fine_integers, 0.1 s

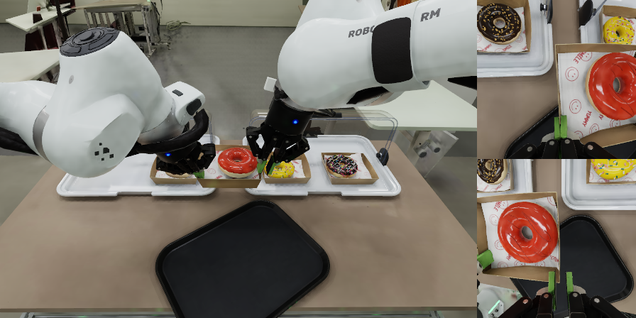R 396 -68 198, 7 25 -97, 1 -97 -25, 16. L 404 76 172, 35 -26 -90, 1 -96 28, 2. Camera -44 -3 566, 78 -1 -62, -1 -100 1
39584,-6836,19841,-28881,-81,-1059,1587,40370,7645,17190,28154,824,5092,228

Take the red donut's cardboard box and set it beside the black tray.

39794,-6419,18539,-28809,-76,-1064,1583,40364,7643,17174,28152,839,5104,44
